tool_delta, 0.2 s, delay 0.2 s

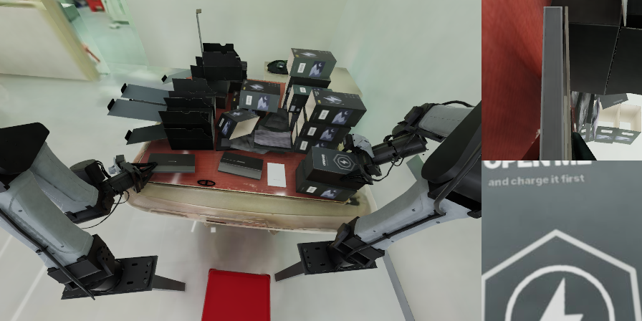R 356 451 338, -58 80 15, 22 -2 97, 95. L -296 521 370, 58 25 77, 15 -97 21, 13. Camera 567, 3 79 62, 100 -4 0

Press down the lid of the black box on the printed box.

R508493512503501502503 L502509509522501501541
